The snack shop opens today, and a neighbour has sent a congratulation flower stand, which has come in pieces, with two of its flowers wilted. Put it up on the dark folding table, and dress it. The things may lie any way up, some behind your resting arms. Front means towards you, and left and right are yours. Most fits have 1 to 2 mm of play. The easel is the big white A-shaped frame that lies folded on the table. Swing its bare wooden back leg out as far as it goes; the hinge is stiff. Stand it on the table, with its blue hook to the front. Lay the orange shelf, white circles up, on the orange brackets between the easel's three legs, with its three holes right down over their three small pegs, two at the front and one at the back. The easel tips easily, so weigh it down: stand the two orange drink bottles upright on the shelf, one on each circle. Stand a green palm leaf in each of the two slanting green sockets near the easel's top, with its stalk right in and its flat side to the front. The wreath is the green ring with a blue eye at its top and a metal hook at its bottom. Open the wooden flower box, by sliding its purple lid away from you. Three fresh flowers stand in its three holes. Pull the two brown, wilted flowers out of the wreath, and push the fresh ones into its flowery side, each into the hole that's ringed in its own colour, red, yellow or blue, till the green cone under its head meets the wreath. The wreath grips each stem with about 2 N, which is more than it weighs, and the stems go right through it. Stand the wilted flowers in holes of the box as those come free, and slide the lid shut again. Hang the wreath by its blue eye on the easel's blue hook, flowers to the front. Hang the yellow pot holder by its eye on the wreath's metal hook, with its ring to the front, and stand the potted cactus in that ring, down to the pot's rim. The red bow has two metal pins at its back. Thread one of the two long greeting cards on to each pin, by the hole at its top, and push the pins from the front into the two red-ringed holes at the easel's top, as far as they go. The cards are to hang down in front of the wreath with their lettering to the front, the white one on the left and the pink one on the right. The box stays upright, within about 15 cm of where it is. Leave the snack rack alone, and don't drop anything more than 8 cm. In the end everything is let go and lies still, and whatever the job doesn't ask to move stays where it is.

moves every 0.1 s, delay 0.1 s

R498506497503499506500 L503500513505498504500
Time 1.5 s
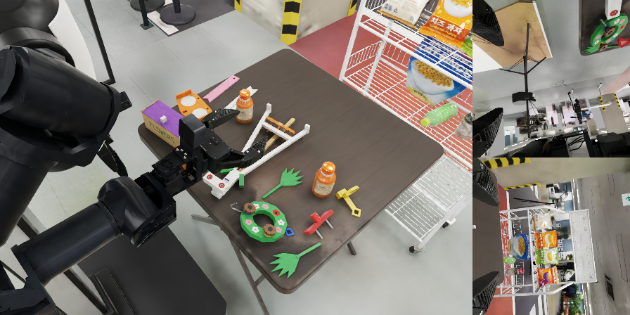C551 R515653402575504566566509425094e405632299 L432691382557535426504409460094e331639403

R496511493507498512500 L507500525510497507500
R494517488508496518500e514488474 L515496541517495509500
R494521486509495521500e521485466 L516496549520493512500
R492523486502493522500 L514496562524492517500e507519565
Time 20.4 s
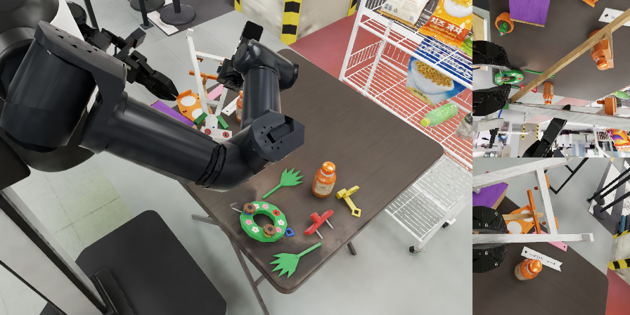C551 R493684471486576563594530485014e503622350 L456687458581549467543413477026e334603488

R499497503494486483490
R500497502493485482490
R501496502493485482490
R501498501494485482490
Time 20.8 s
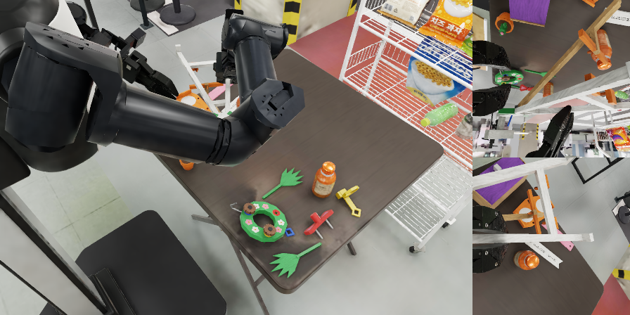C551 R493684471494584553600505503014e505615360 L456687458581549467543413477026e334603488

R502499500494485482490
R500499499493485482490
R500498499493485481490
R501498499493485481490
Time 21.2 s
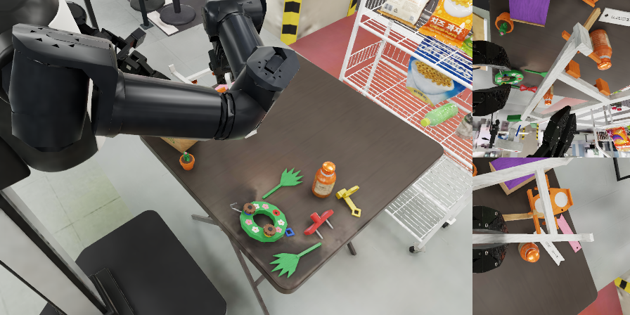C551 R494683471505589545595482525014e505607369 L456687458581549467543413477026e334603488

R501499499493485482490
R503499499494485481490
R504499498494485481490
R502500497493485481490e493473522
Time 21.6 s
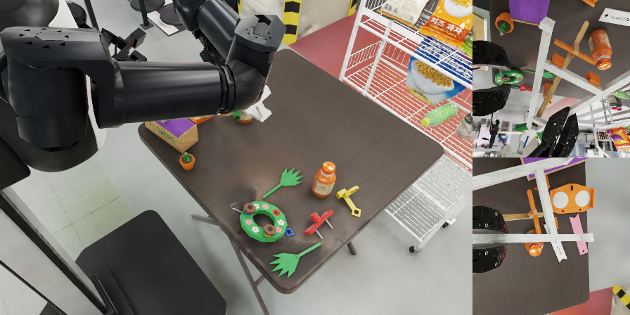C551 R495683470520590539580462546014e504599377 L456687458581549467543413477026e334603488

R503500497493486481490e491473523
R506499497494485481490
R507500494493485481490
R505502492493485481490
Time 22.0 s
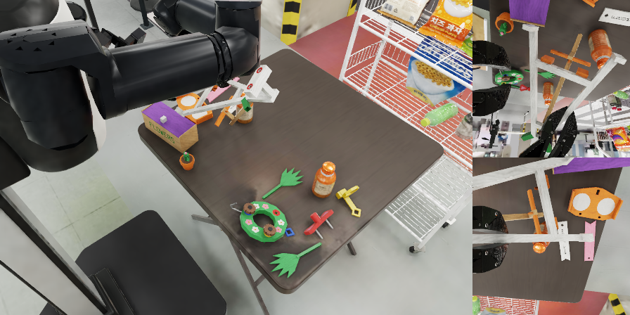C551 R495683469534587536558450565014e500590386 L456687458581549467543413477026e334603488

R504502493494485481490
R505503491493486481490
R506503491493485481490
R504504490493485481490
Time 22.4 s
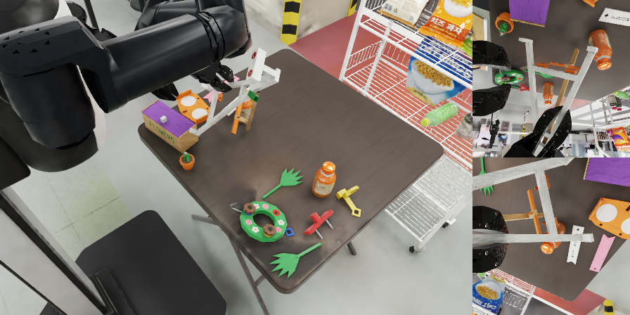C551 R497684467549579537528445579014e496588391 L456687458581549467543413477026e334603488

R501508485492486482490
R499510483492485482490
R501509483492483480490
R502510481491483478490
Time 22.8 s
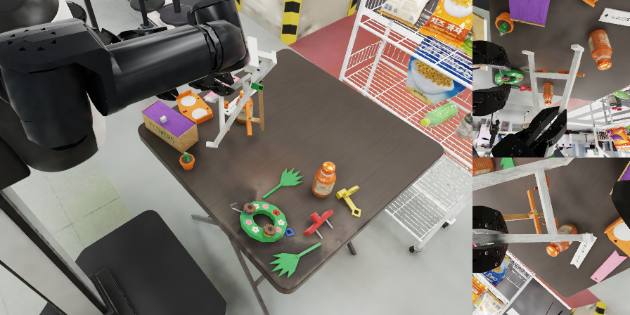C551 R499685464558570541502449586014e495595390 L456687458581549467543413477026e334603488

R503510480491482476490e501526488
R504510480490480475490e501523488
R506510478490480474490e502518489
R508515479490482475490e501518490
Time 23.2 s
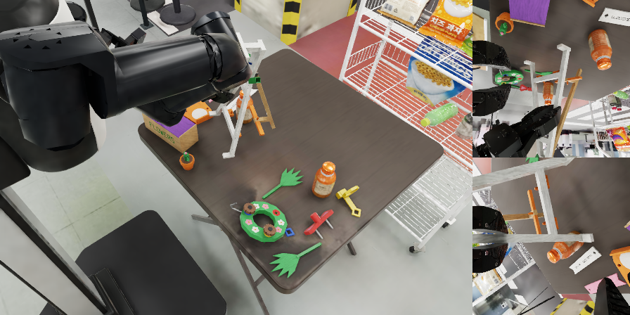C551 R498686460565559548472460587014e495603387 L456687458581549467543413477026e334603488

R508520484492485479490
R506527492496492489490
R502532497498497495490
R500528500e496532480
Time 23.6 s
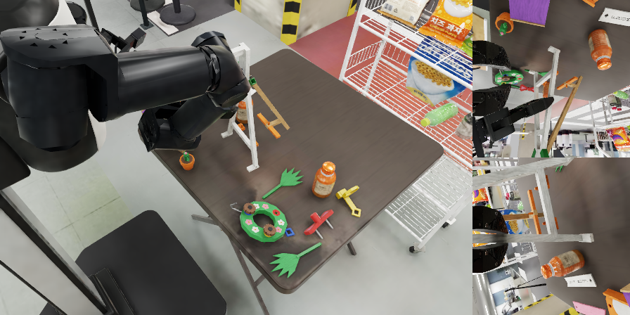C551 R501695455569549554450477584014e494610384 L456687458581549467543413477026e334603488

R499521501e499528477
R504511499
R501503501
R500499502
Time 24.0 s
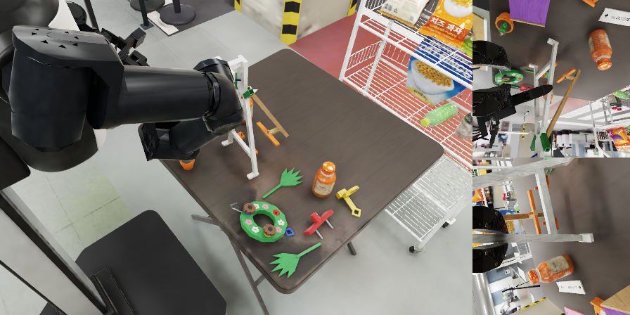C551 R500703454569548554450478584014e492619378 L456687458581549467543413477026e334603488

hold
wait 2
R499502501
R498505500500500501490
R497505500e502509487
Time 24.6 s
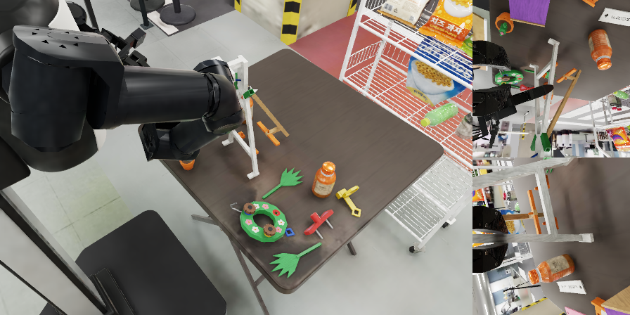C551 R500703454569548554450478584014e492620377 L456687458581549467543413477026e334603488

R498504500e502512484
R501507497
R500505499
R500505501
